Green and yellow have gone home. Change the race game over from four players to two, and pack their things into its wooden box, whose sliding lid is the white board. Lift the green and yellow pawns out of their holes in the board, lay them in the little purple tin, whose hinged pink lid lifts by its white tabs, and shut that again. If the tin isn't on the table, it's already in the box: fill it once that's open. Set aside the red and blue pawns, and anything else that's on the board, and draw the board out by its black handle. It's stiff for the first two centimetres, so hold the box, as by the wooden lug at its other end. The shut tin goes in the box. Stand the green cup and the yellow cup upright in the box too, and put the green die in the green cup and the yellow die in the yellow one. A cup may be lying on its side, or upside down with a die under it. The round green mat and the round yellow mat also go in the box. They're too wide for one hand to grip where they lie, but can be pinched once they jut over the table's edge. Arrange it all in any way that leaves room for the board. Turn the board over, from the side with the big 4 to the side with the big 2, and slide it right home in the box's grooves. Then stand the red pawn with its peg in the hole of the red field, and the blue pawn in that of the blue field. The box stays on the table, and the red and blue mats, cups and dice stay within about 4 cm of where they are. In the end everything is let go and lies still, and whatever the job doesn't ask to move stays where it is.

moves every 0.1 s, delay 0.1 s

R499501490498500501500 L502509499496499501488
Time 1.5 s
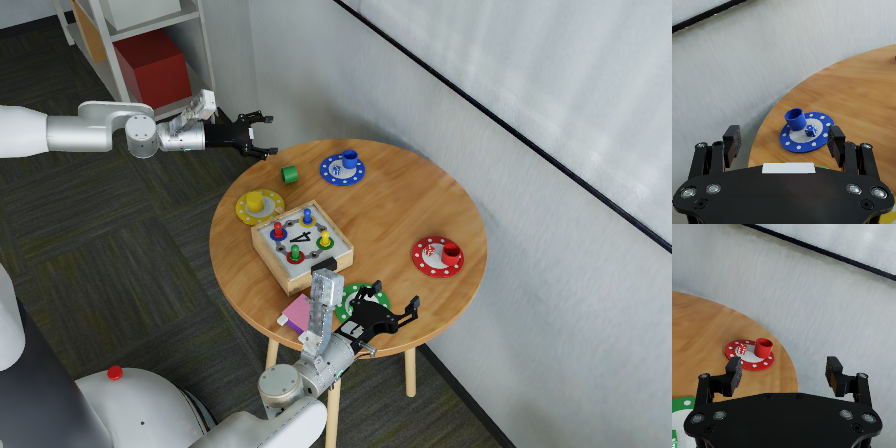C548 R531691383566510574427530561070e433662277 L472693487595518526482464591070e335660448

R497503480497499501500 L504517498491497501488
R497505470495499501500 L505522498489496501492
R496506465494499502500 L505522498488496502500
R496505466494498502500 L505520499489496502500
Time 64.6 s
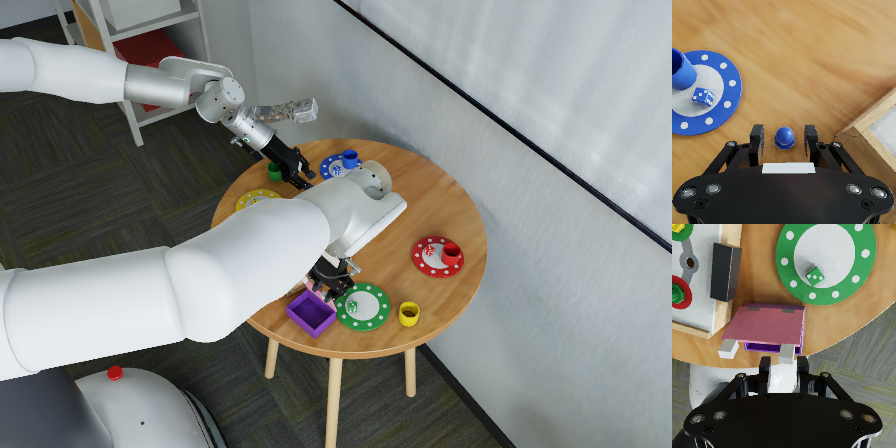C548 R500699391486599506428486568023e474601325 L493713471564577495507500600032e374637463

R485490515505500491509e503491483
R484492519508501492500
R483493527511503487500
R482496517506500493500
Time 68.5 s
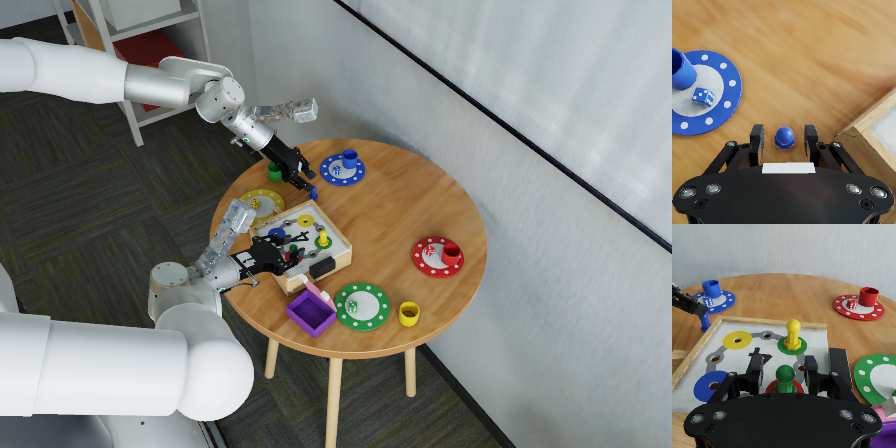C548 R487705420572531562435500576034e467636322 L493713471564577495507500600032e374637463

R503507502
R501504503
R499501502501499501493
R498499502501499501493
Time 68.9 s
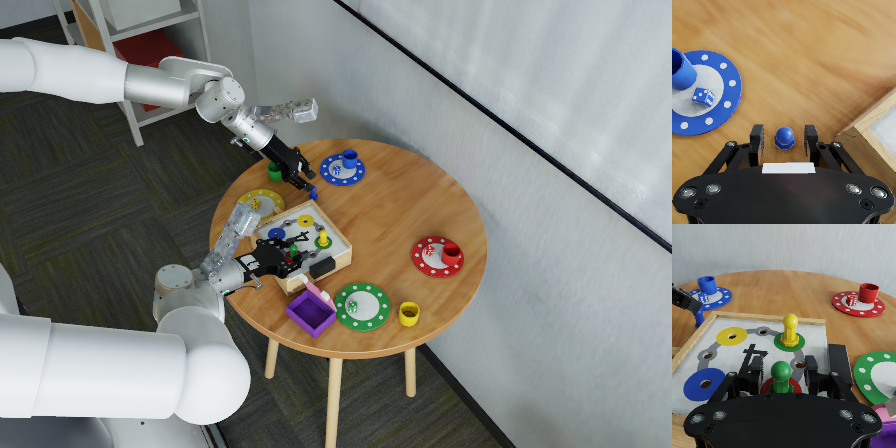C548 R488708420572531562435500576033e466638321 L493713471564577495507500600032e374637463

R499499500500500500489
R499499501500500500492
R499500501500500500475
R499499501500500500478e499503497
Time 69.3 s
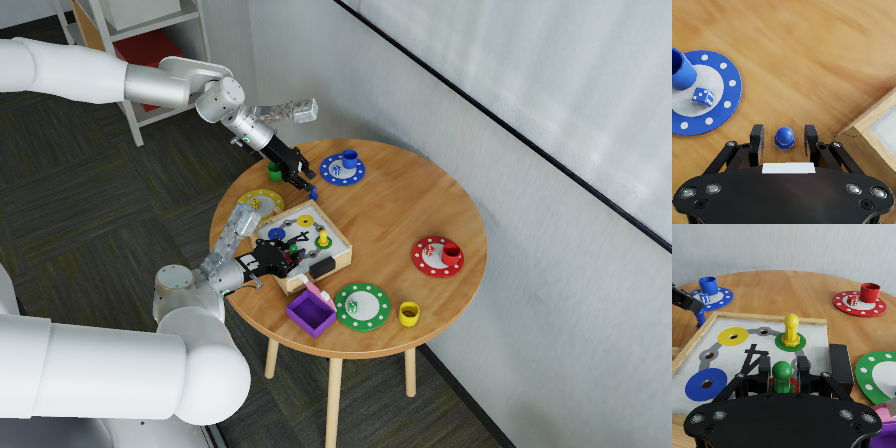C548 R488708420572531562435500576018e466638321 L493713471564577495507500600032e374637463

R499499501500500500486
R500501500500500500486
R500501500500500500486
hold
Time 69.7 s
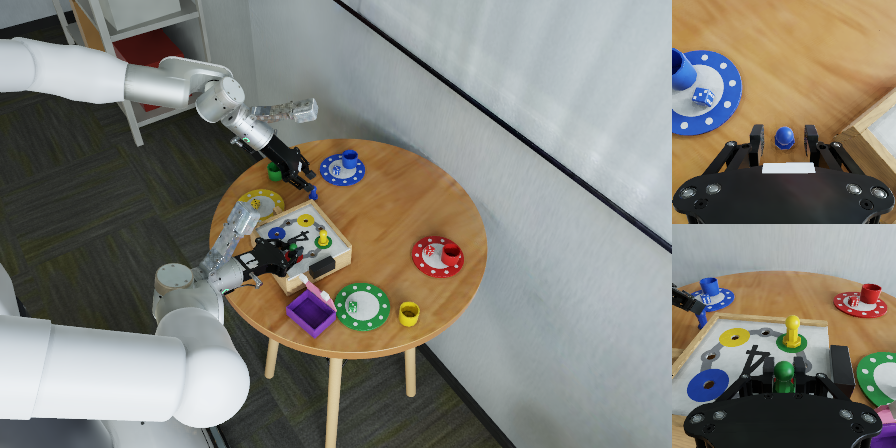C548 R488707421572531562435500576015e466639321 L493713471564577495507500600032e374637463

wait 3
R501498500
R502496501
R501494501
R501492501
R501489500
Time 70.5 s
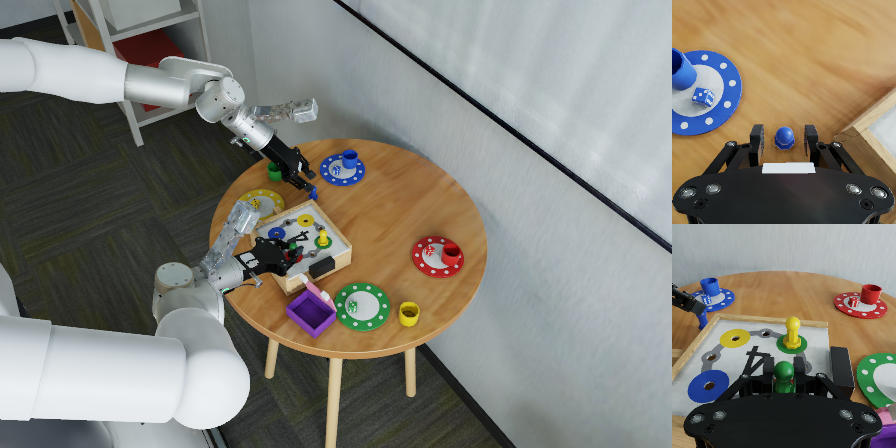C548 R488706421572531562435500576015e466638320 L493713471564577495507500600032e374637463

R501487500
R498487492497499505490
R494487485494498510490e512484473
R493487481492498512490e511481468
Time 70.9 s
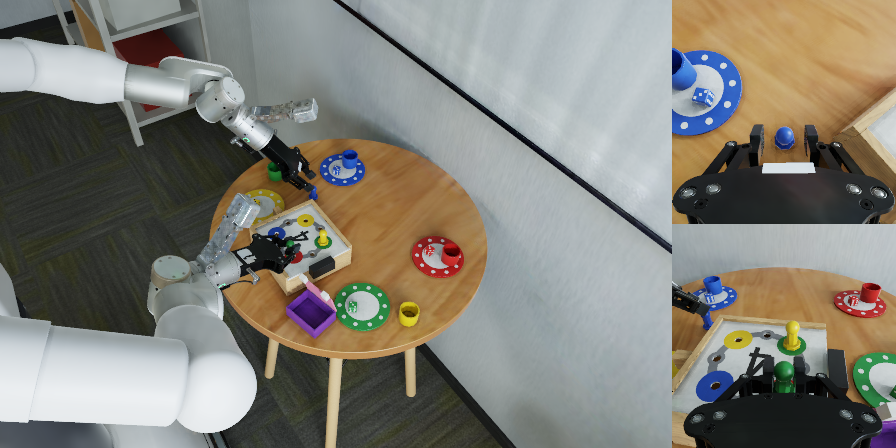C548 R486703418569537562434499575015e469634317 L493713471564577495507500600032e374637463

R492491479492498515490
R492491480492497515490
R494491479491497514490
R497493482491497514490
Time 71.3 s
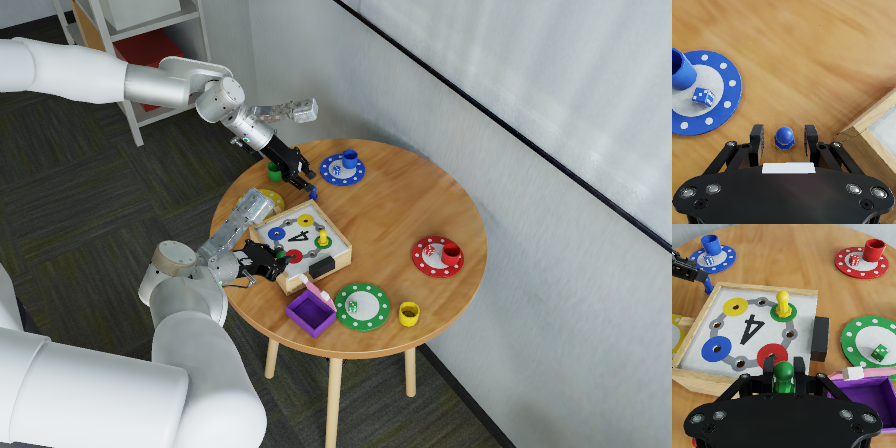C548 R482702409556560557432494573015e473626305 L493713471564577495507500600032e374637463

R500495484492497513490
R505497486492497513490
R507501487492497514490
R514503490492498513490
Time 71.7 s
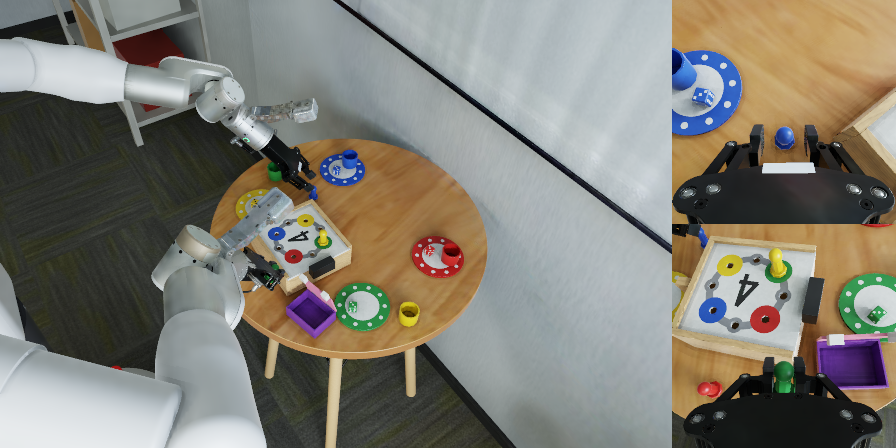C548 R479702402537578550429488570015e474619298 L493713471564577495507500600032e374637463

R517506491491498513490
R521508494491497514490
R523509496492498513490e501499509
R517505499496499507490e500503507
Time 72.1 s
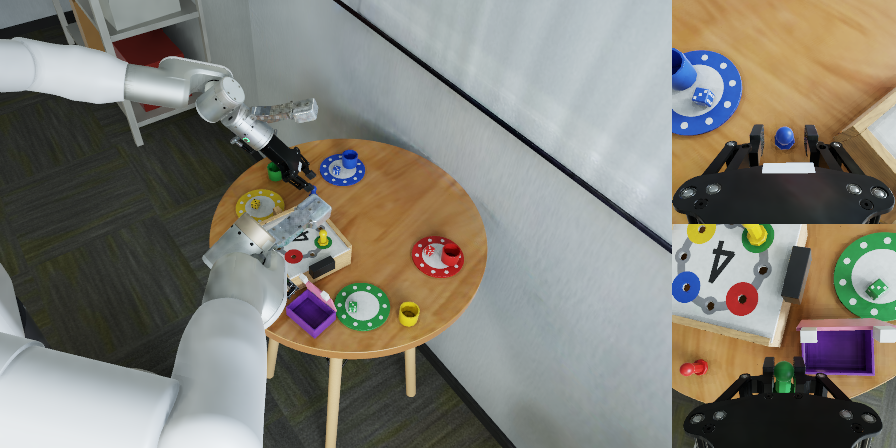C548 R485706398516590540429482568015e475615298 L493713471564577495507500600032e374637463

R511506500497499506490
R508509498495498508490
R512507499495499507490
R511504500496500505490
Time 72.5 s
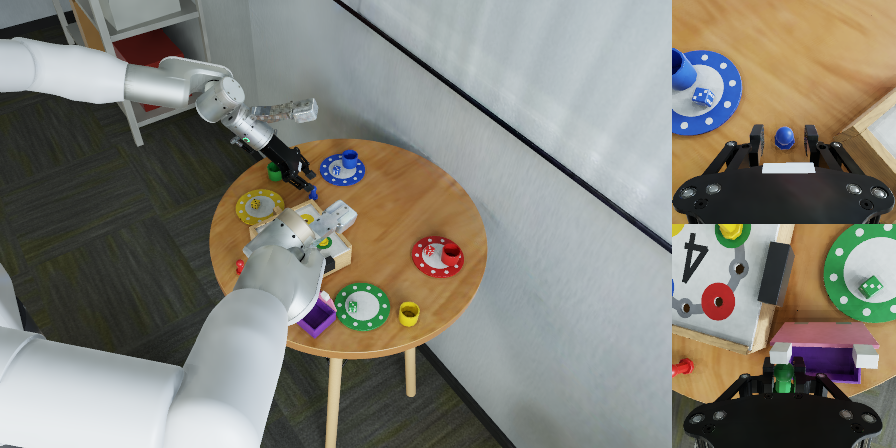C548 R489710397504594534429478567015e475615301 L493713471564577495507500600032e374637463

R507502500498500503490
R506502500498499503490
R506503500498499503490
R507504500498499503490e499507508
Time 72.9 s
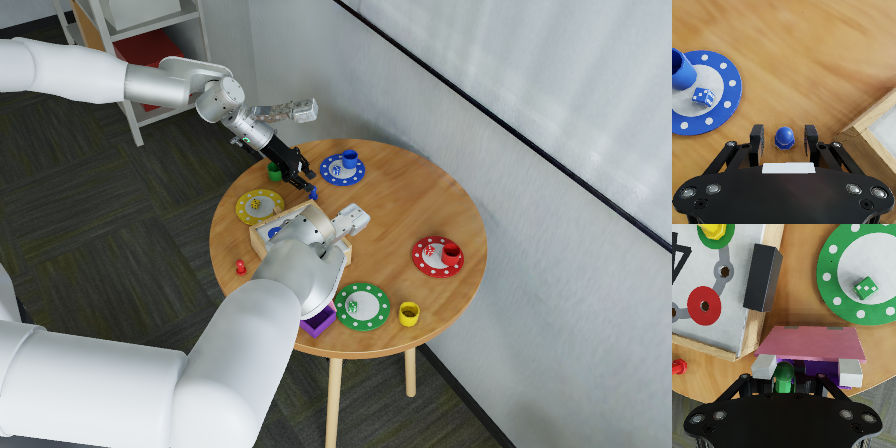C548 R491711397498595531430477567015e475616305 L493713471564577495507500600032e374637463

R506505499497499504490e499508509
R504503500498500503490
R502501501
hold
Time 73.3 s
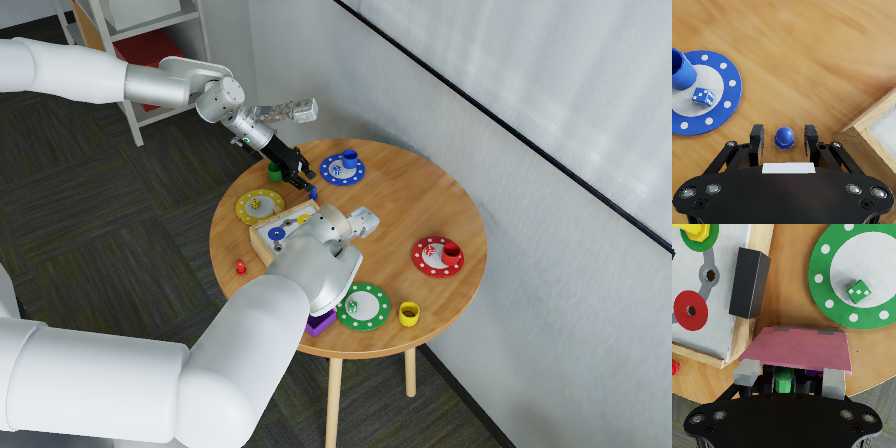C548 R494713396494596528430476567015e475617308 L493713471564577495507500600032e374637463

hold
hold
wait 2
R501508502
R502514503
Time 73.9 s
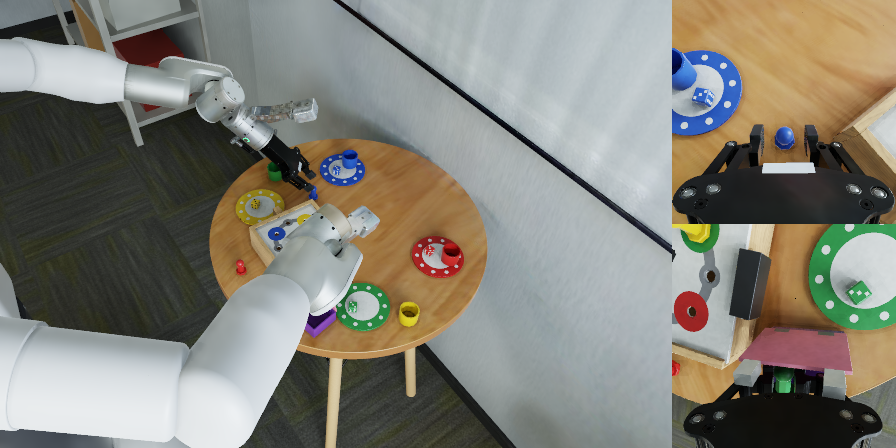C548 R494713397494596528430476567015e475618309 L493713471564577495507500600032e374637463

R502515502
R501511501
R500510500
R500509499
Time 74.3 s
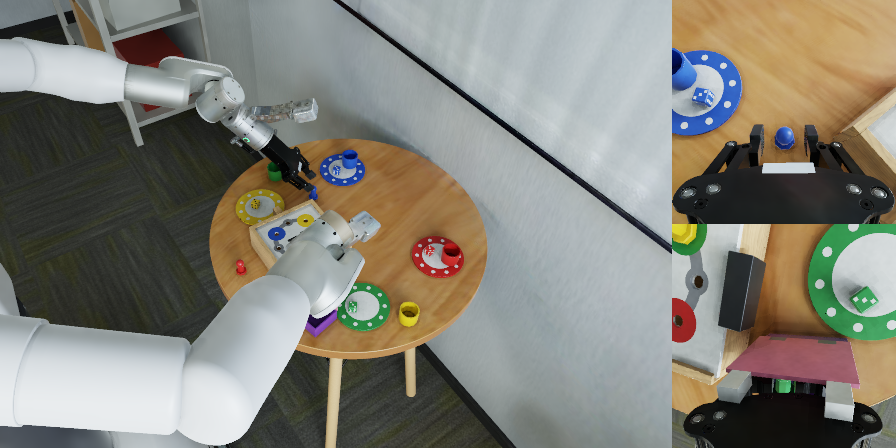C548 R494718398494596528430476567015e474620311 L493713471564577495507500600032e374637463

R500509498
R500509499
R500509499
R500509499
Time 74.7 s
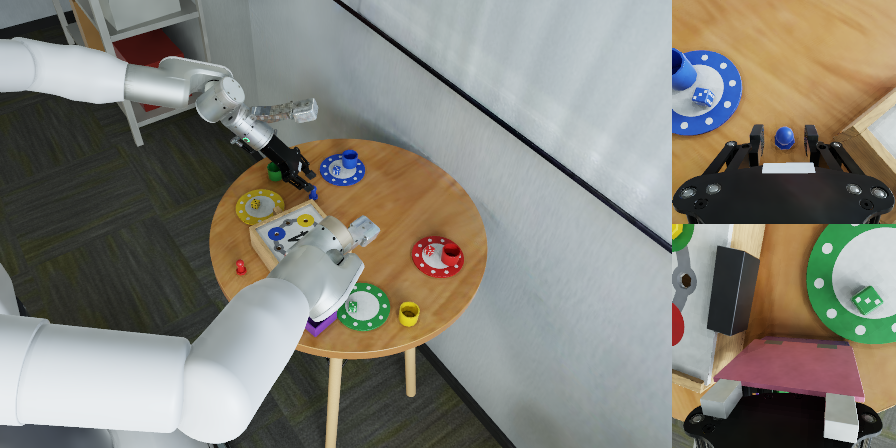C548 R494721398494596528430476567015e474622312 L493713471564577495507500600032e374637463

R500505499500500500514
R500502499500500500507
hold
hold
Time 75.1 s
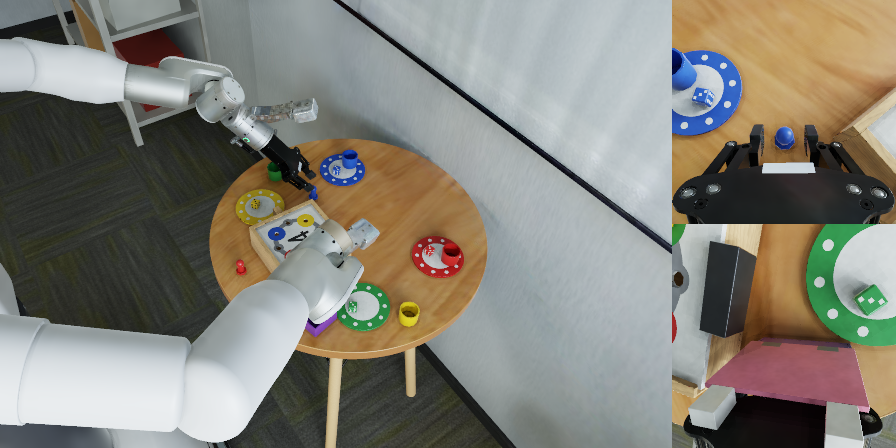C548 R494722398494596528430475567022e474622312 L493713471564577495507500600032e374637463

hold
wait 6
R497490497
R494480494
R492467494501500498500
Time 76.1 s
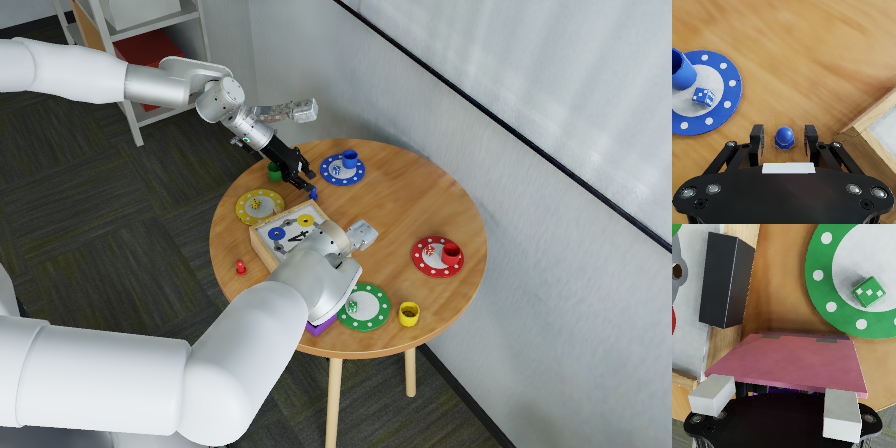C548 R493721396494596528430476568021e474621310 L493713471564577495507500600032e374637463

R489460495503501496500
R488461504507502490513
R487465511509503485513
R483467514510502485508
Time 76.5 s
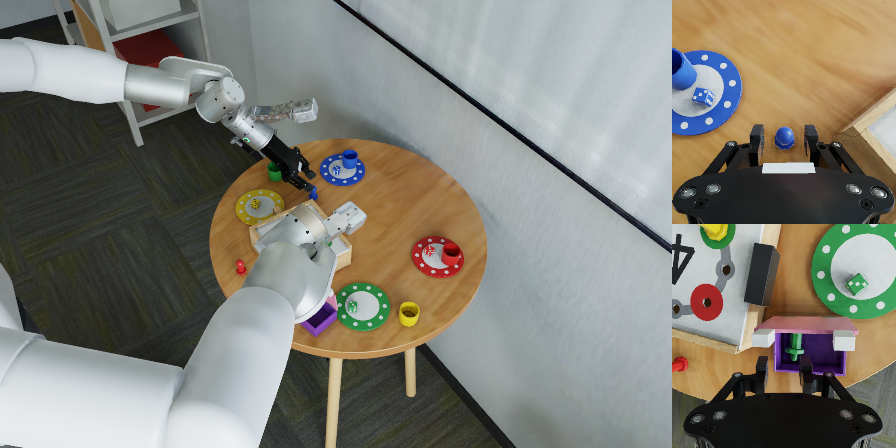C548 R490707396506594533430480569029e475616300 L493713471564577495507500600032e374637463

R483468514510502485500e497505483
R488473515510503484500e497509491
R488480517510503485500
R495489520509503485500
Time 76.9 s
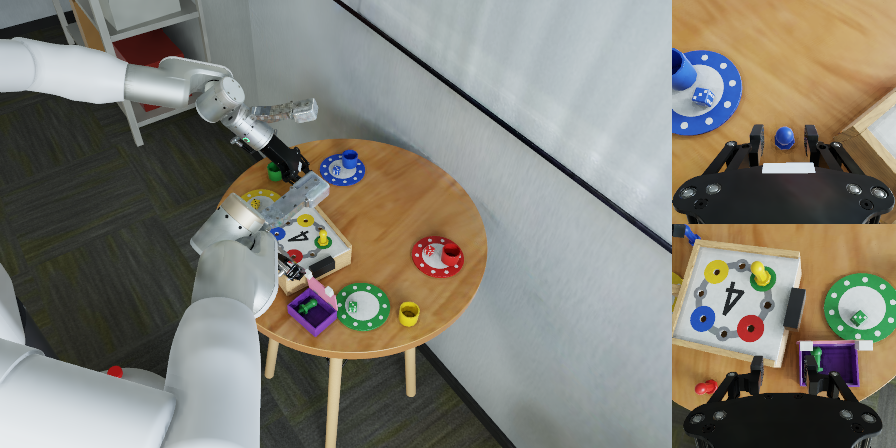C548 R486695402530584545430487570034e474617295 L493713471564577495507500600032e374637463

R499497524509503485500
R505507526508503486500
R510514527508502487500
R509514518505502492500
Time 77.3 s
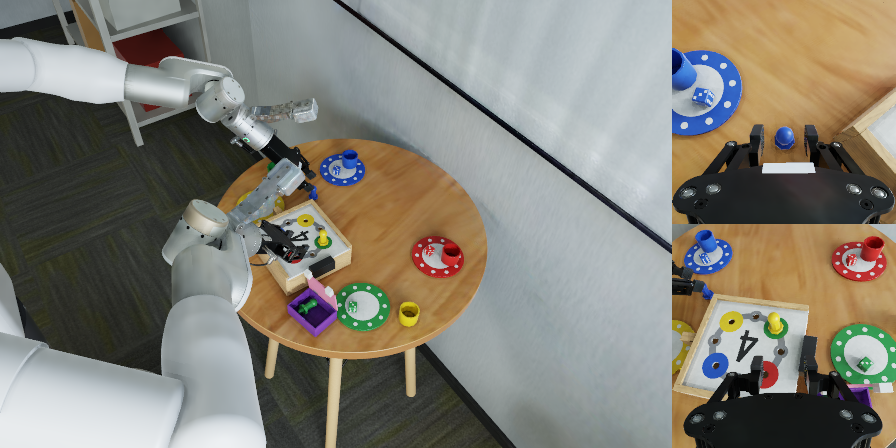C548 R489692413551567554431494572034e473623301 L493713471564577495507500600032e374637463

R507514515503502493500
R511510518505502491500
R508512516504502493500e492519516
R507511513503502494500e493517512
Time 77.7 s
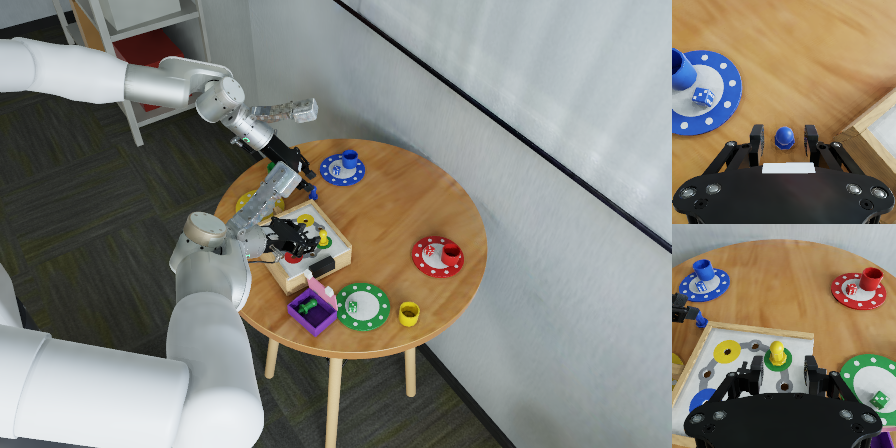C548 R494697420560556557433497574034e472629309 L493713471564577495507500600032e374637463

R503506508502501497500
R503504506501501498500
R505504507502501497500
R503505507502501497500
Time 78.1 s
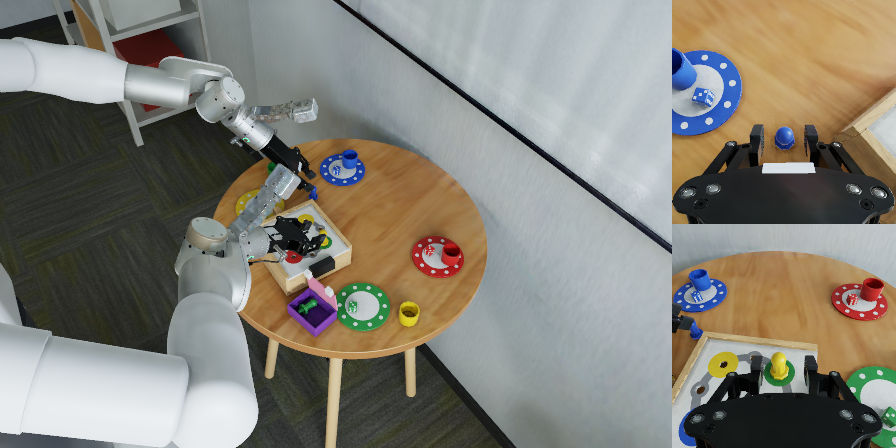C548 R497699423564550558434498575034e470633313 L493713471564577495507500600032e374637463

R502505506501500497500
R502504506501500497500
R503504506502501498500
R502504506502501498500
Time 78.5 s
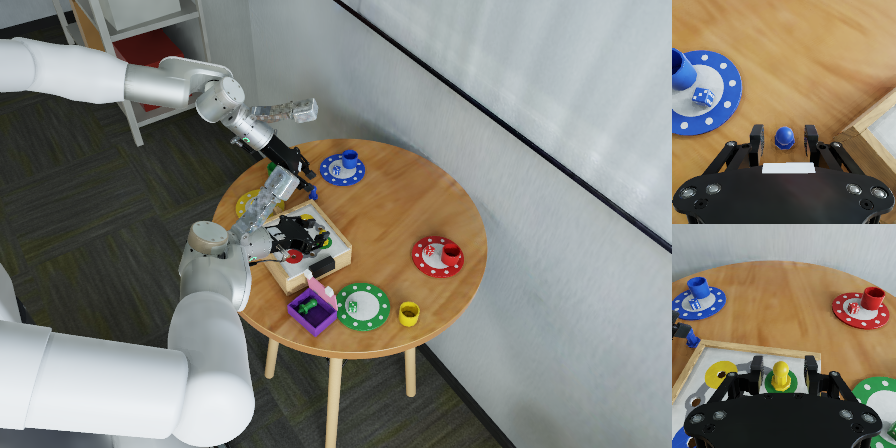C548 R498700426567546558435499576034e469635315 L493713471564577495507500600032e374637463

R501503504
R499502501
hold
hold
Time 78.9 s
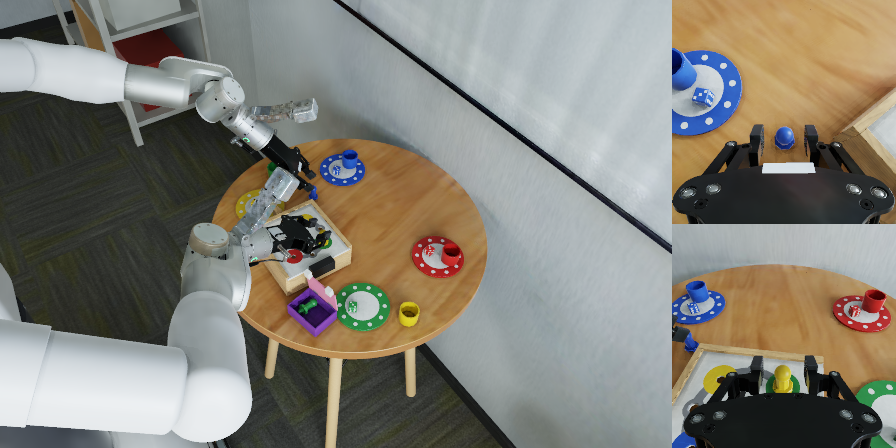C548 R499701427568544559435499576034e468636317 L493713471564577495507500600032e374637463

R500503501502500497500
R501505502504500495500
R502512502504500495500
R503512504504500495500
R502512503503500495500
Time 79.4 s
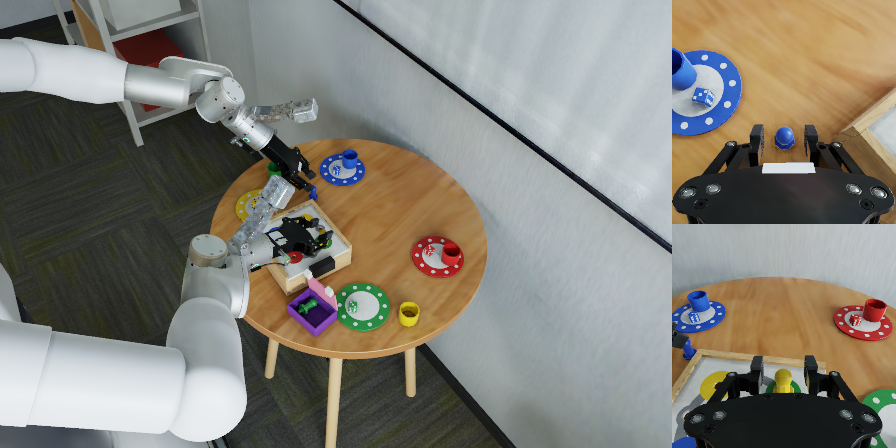C548 R500702428571535561435499576034e466639318 L493713471564577495507500600032e374637463

R500507502502500497500
R501506501
R502505503
R503506503
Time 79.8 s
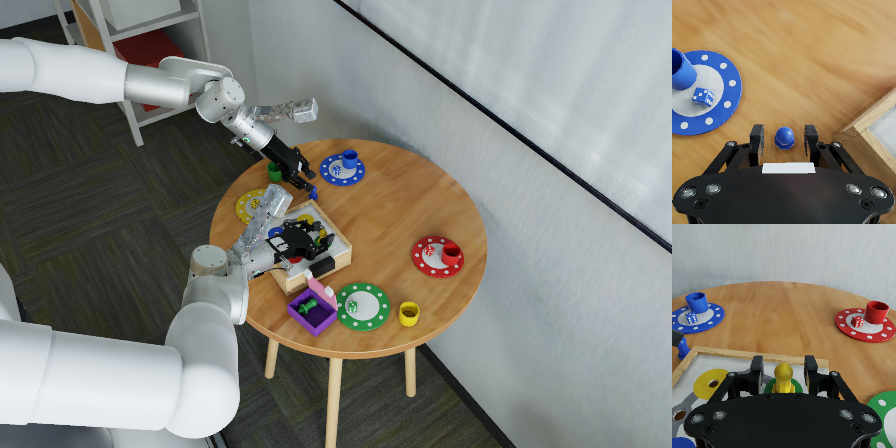C548 R501705429572531562435500576034e464642320 L493713471564577495507500600032e374637463

R503506504
R502505502
R501502501500500501493
R500500501500500501493
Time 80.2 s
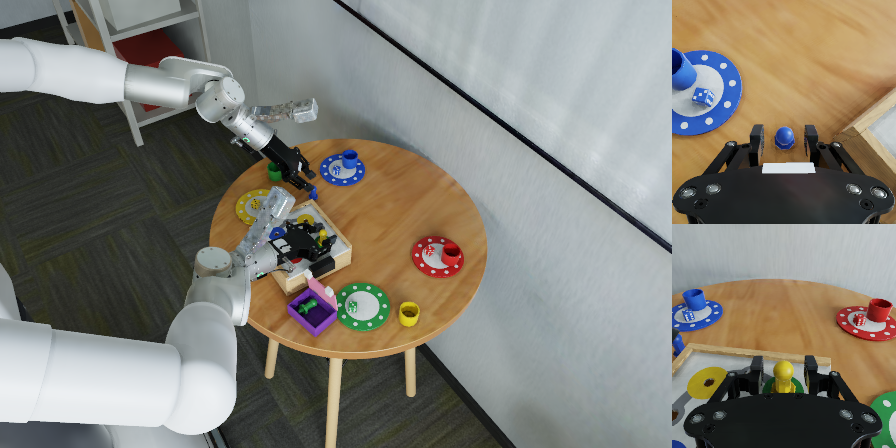C548 R502708430572531562435500576033e463643321 L493713471564577495507500600032e374637463

R501499501500501500489
R501499500500501500492
R500499501500500500475
R500499501500500500479
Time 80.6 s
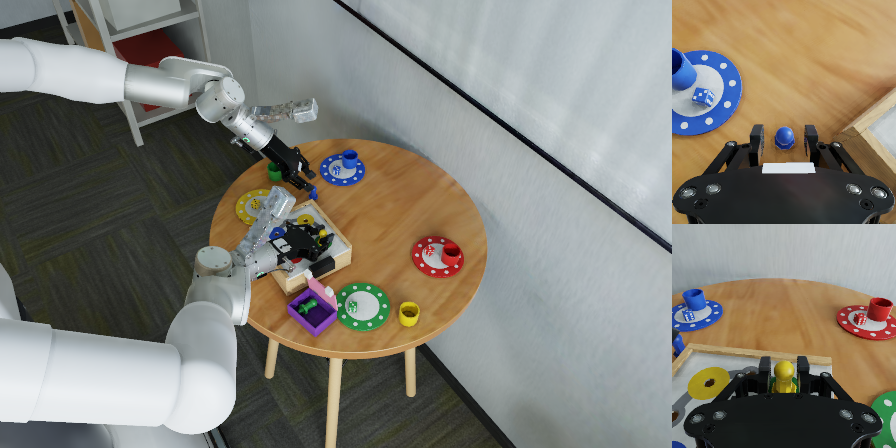C548 R502708430572531562435500576018e463643322 L493713471564577495507500600032e374637463

R500499500500500500486
R500500500500500500486
R500500500500500500486
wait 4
R501498500
R501496501
R501494501
R501493500
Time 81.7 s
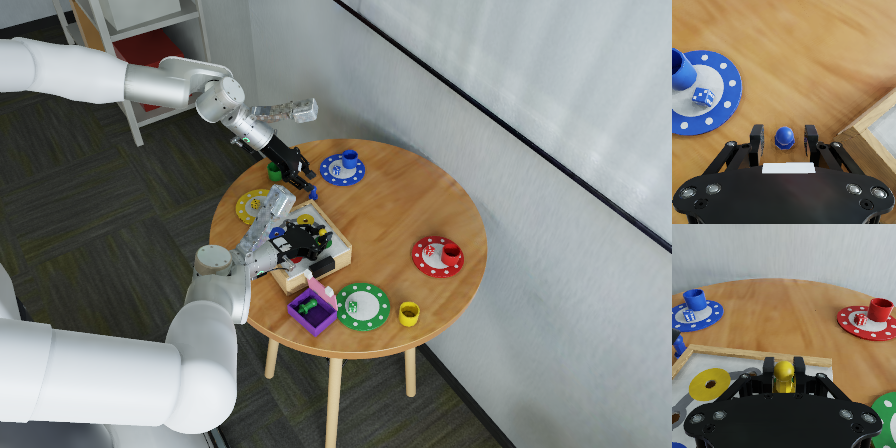C548 R502707430572531562435500576015e463643321 L493713471564577495507500600032e374637463

R500490500
R500488500
R495484490497500503490
R490481480494500507490
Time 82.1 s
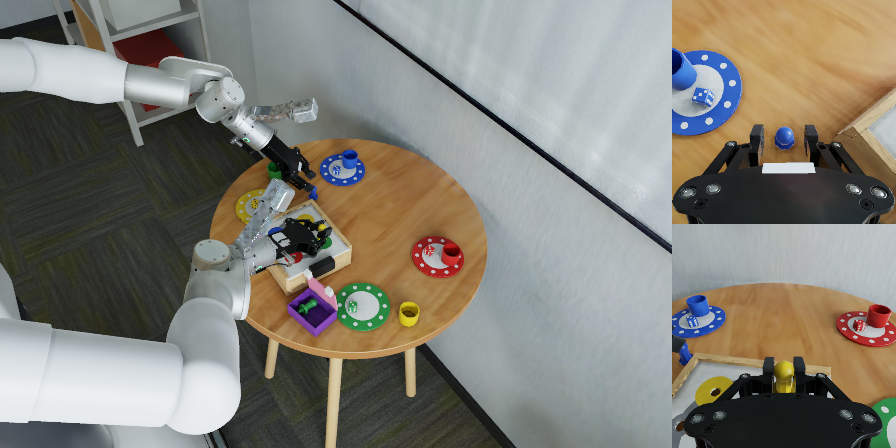C548 R501703429572533562435500576015e465640320 L493713471564577495507500600032e374637463

R487479475492500509490
R486481473491499510490
R489485480494499507490
R490485479493500507490
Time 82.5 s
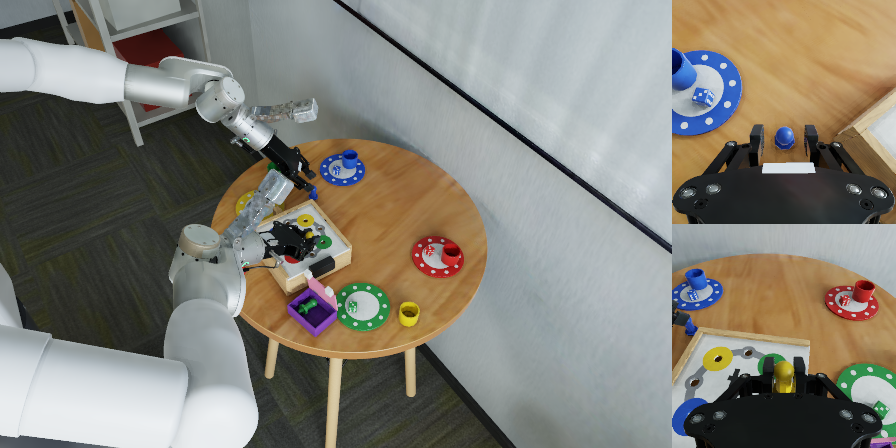C548 R495698419566550557434501576015e470632310 L493713471564577495507500600032e374637463

R485486474491499510490
R491484480494499507490e503490480
R495490480493500507490e502492482
R493497475490500511490
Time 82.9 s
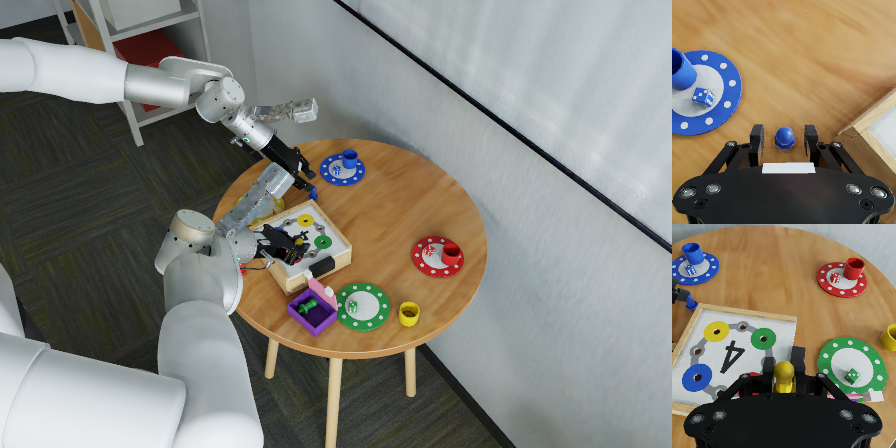C548 R490693410558564550434502575015e472626302 L493713471564577495507500600032e374637463

R499499476489499512490
R506502479489499512490
R511508482489499512490
R515512484490500511490
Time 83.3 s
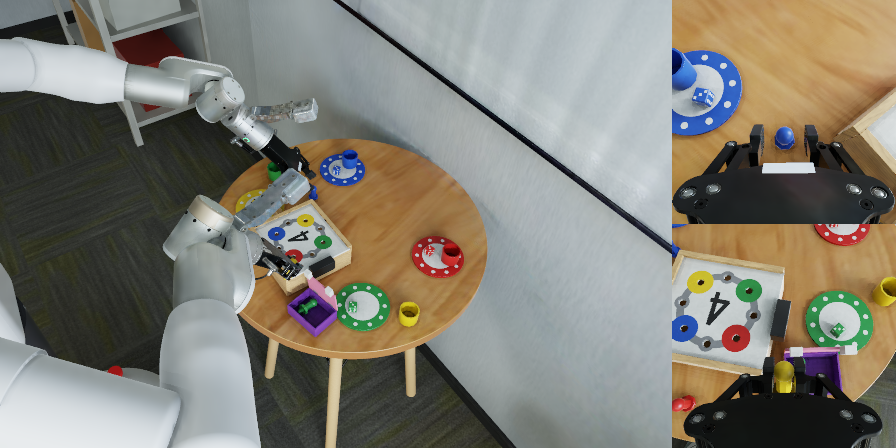C548 R488696400543582539431501573015e473621297 L493713471564577495507500600032e374637463

R513507491494500506490
R511506493495500505490
R508509493494500506490
R510509494495500505490
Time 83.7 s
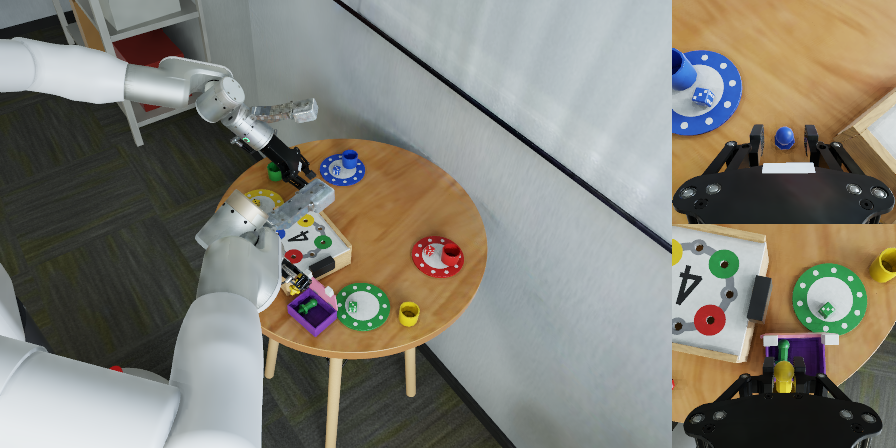C548 R492700395532590530431501572015e474619298 L493713471564577495507500600032e374637463

R507507496496499505490
R506504497497500503490
R505503498498500502490
R503504497498500503490
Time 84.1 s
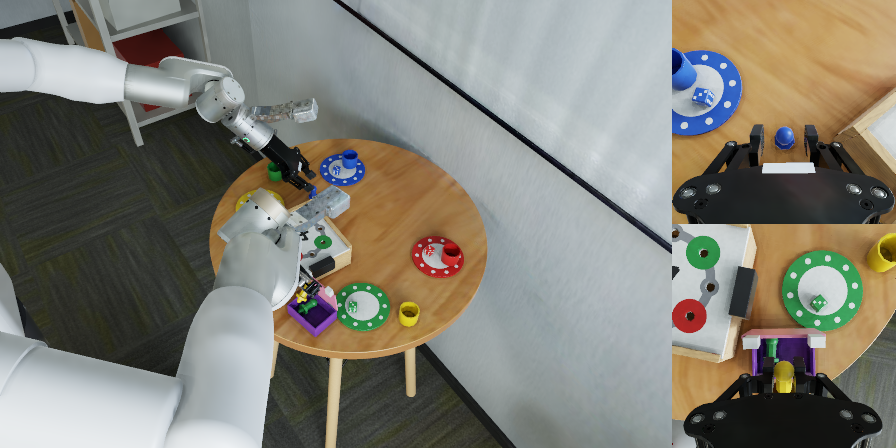C548 R494703393526593525430501572015e474618300 L493713471564577495507500600032e374637463

R504505496497500503490
R505505497497499503490
R504505497497499504490
R503504498
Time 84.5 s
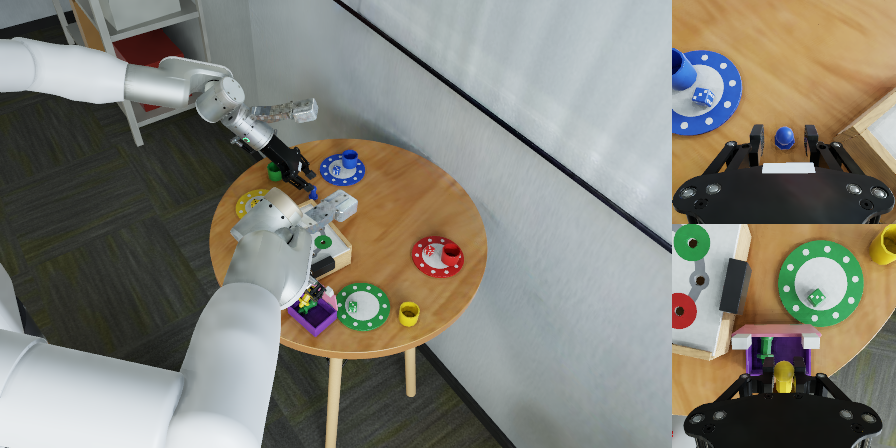C548 R496705392521595521429500571015e474618301 L493713471564577495507500600032e374637463

R502501500e499505500
Re499505499
hold
hold
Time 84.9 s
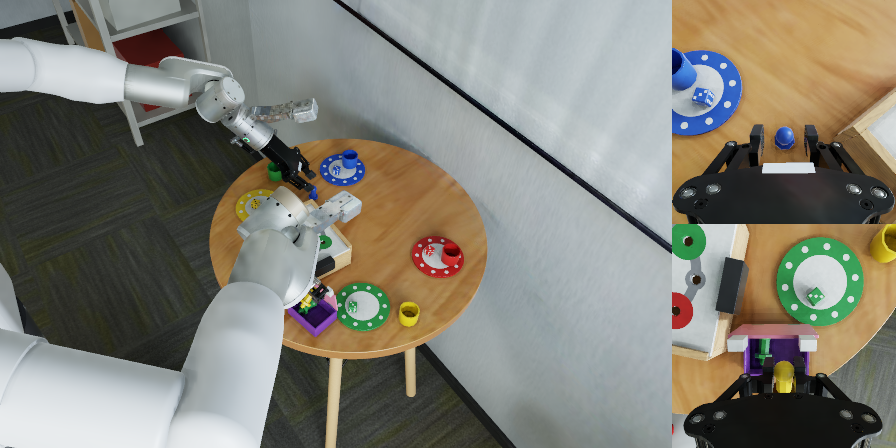C548 R496705392520596521429499571015e474619302 L493713471564577495507500600032e374637463

hold
R503511501500501499490
R506522504500502499490
R503526504
R502522503
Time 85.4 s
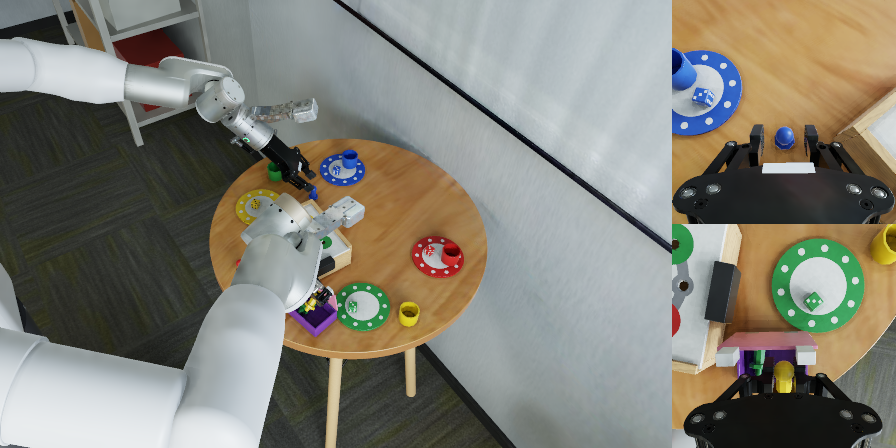C548 R498710393522595520430500572015e474621303 L493713471564577495507500600032e374637463

R501518503
R501514502
R500512501
R500510500
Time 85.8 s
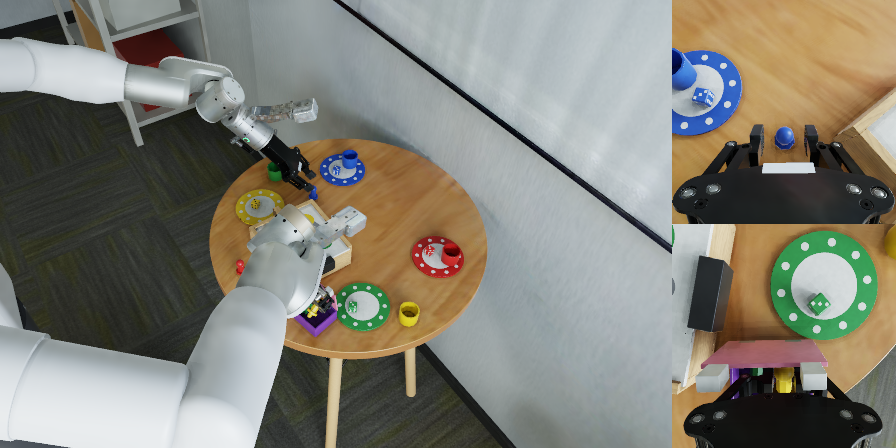C548 R499717394521596520431500572015e473624306 L493713471564577495507500600032e374637463

R498509500
R498508500
R499508500
R499509500
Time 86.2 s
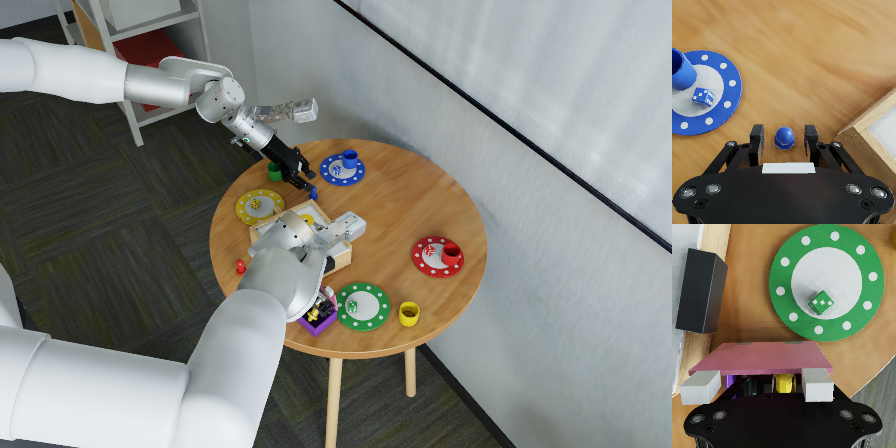C548 R499720394521596520431500572015e473626307 L493713471564577495507500600032e374637463

R499506500
R498503500500500500514
R499501501500500500507
hold
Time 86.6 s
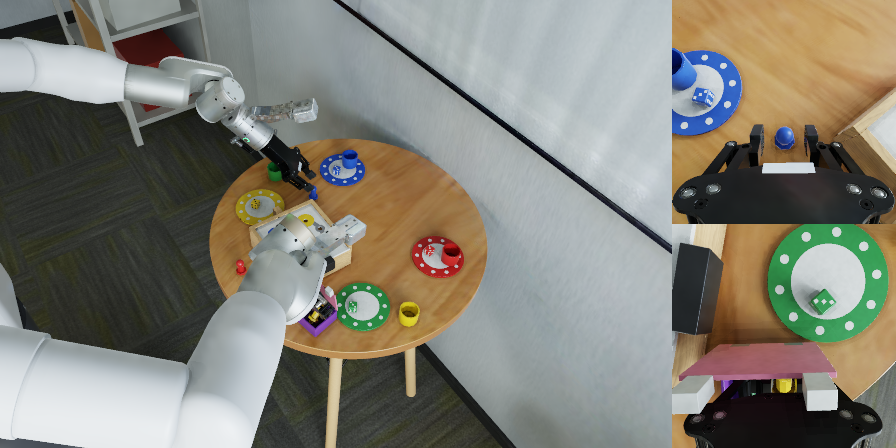C548 R499721394521596520431500572020e473626308 L493713471564577495507500600032e374637463

hold
hold
hold
hold
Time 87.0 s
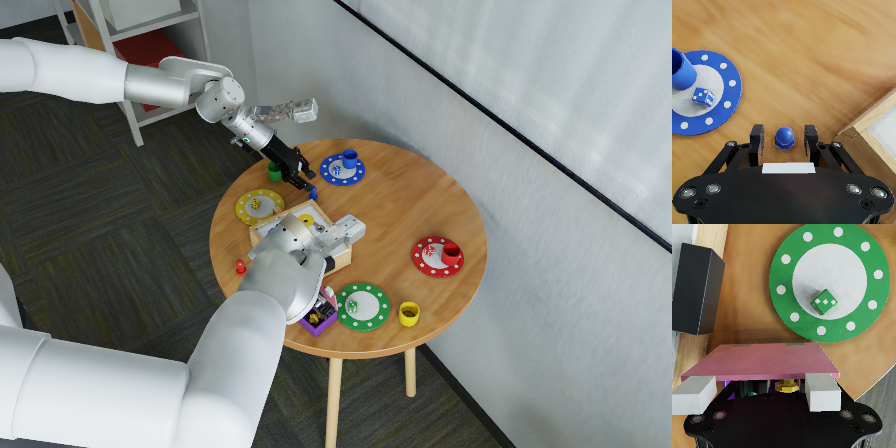C548 R499721394521596520431500572021e473626307 L493713471564577495507500600032e374637463

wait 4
R500490500
R500479500
R498466498
R496459495
R495457496505499496485
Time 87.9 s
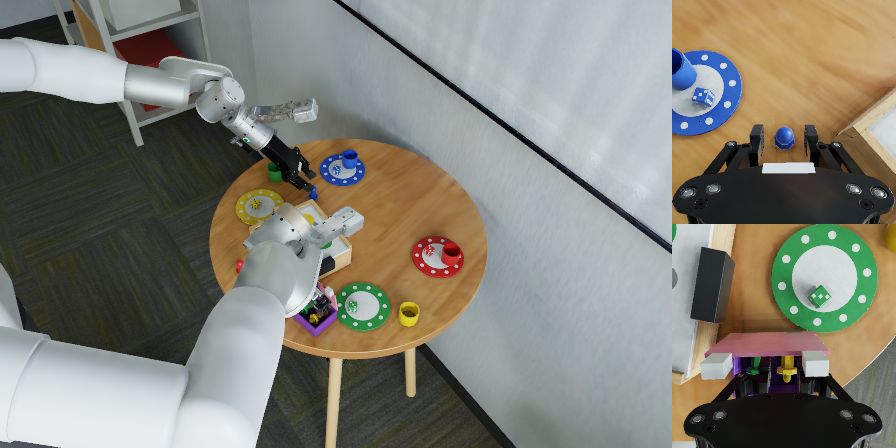C548 R497713392521596519431501572021e473623304 L493713471564577495507500600032e374637463

R496456498509499492485
R495458498512498489492
R494460499514497487500e493497463
R493462499514497488500e491500465
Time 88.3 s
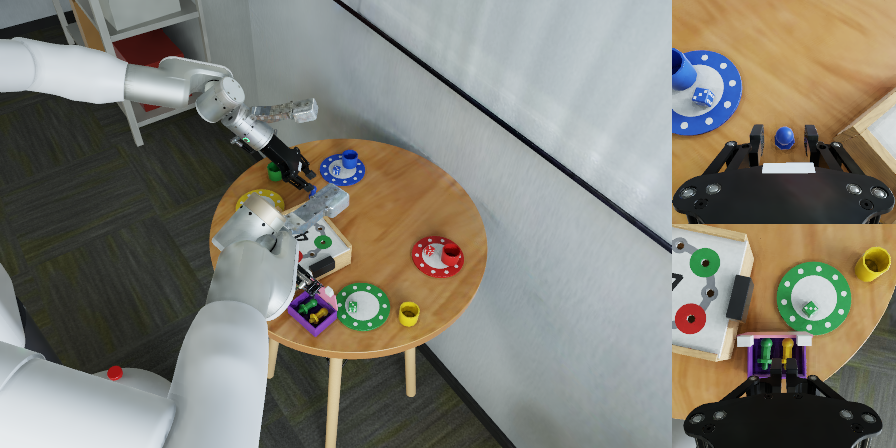C548 R496696392533589532429501571003e473619293 L493713471564577495507500600032e374637463

R491464498513498489500
R500475508511500491500
R507486518508502495500
R511507519500504503500
